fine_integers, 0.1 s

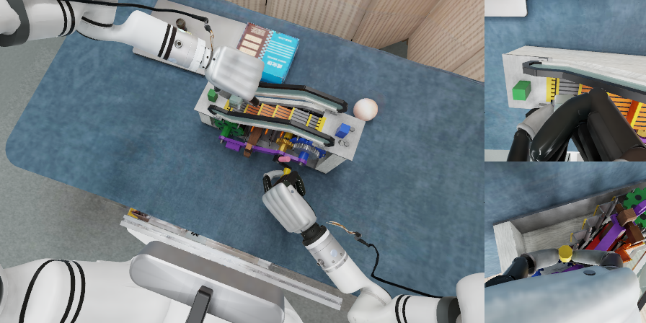R 293 -61 118, 78 13 -61, 8 95 31, 13, tips 3 101 116, -8 117 143, -14 81 85, -30 80 74, -46 82 66. L 415 102 174, -10 0 -99, 1 -100 0, 27, tips 8 96 123, 27 120 144, 22 86 74, 40 82 70, 57 84 62. Camera 138 -5 751, 24 8 -97, 33 -94 1
29316,-6070,11820,2612,22284,3136,1343,342,10084,11596,-754,11667,14348,-1355,8078,8541,-2984,8045,7415,-4640,8186,6633,41463,10157,17393,-31332,-164,1646,2723,823,9577,12277,2744,12017,14424,2161,8601,7361,4036,8174,6971,5678,8389,6161

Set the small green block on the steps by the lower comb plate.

29321,-6078,11805,2608,22293,3125,0,338,10059,11654,-753,11622,14331,-1355,8078,8541,-2984,8045,7415,-4646,8180,6651,41278,10086,16595,-31360,-96,1662,0,826,9567,12291,2744,12020,14425,2161,8602,7361,4036,8174,6970,5683,8388,6170
